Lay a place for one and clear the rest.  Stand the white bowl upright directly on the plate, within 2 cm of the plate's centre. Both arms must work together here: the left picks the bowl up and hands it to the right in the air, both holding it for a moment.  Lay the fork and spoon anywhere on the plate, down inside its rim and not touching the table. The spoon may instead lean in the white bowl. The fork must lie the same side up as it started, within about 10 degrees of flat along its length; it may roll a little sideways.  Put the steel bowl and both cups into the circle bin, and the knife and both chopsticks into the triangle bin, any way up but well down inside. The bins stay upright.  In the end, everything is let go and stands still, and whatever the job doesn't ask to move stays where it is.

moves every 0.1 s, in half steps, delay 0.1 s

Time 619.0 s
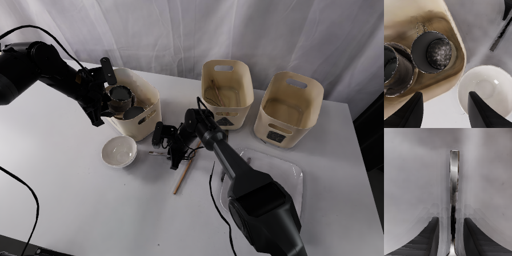C554 R484660335459591505514501599023 L446612347521593530536521409041

R494514501
R498512500
R498512499
R498512499
R498512499
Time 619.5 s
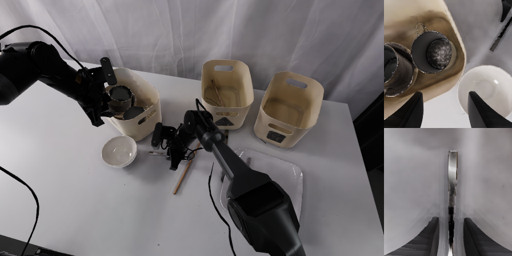C554 R484661336459591506514500599023 L446612347521593530536521409041

R500510498
R500510498
R501510498498500499477
R501510498498500499477
R503510497498500499491
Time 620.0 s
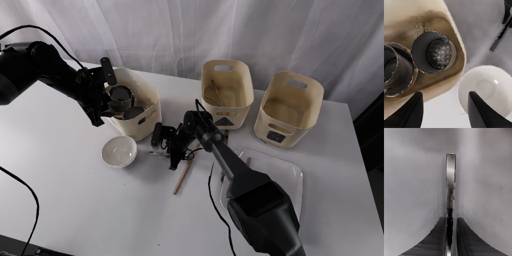C554 R483661336458591506514500599005 L446612347521593530536521409041

R503510497
R503510497
R501508498
R501508498
R501508498
R501508498
R501508498
R503478497
R505450497500502500496
R526434488500518500496
R549416482502530500496
R586412473504554499496
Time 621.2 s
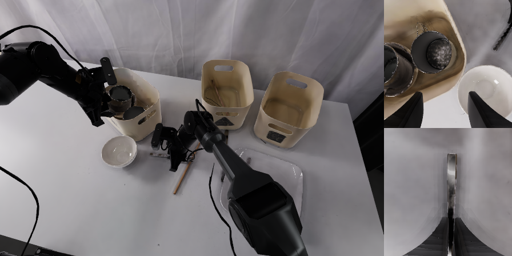C554 R486658331461592504520504598005 L446612347521593530536521409041

R614416477508574500496
R636432474510586500496
R645446470513590501496
R646454467513592501496
R648458465513592501496
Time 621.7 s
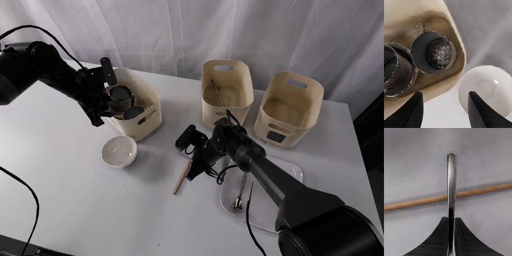C554 R512651321474594523569502573005 L446612347521593530536521409041

R649460462515592501496
R651464460515592501496
R653468460515592503496
R652472458515592503496
R650478456515590503496
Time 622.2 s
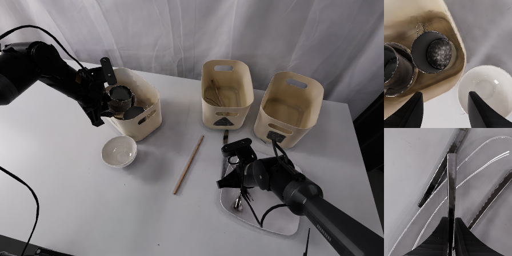C554 R543649309496594535599498517005 L446612347521593530536521409041

R646484457517590502496
R626500466515576503496
R605512473515564501496
R568520490513540501496
R540524503513524501496
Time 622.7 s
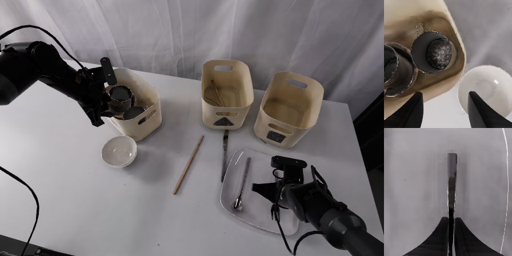C554 R567654299516593535594497466005 L446612347521593530536521409041

R519524512511512502496
R510520514509506502496
R506504515509504502496
R505492513508502500496
R506492509
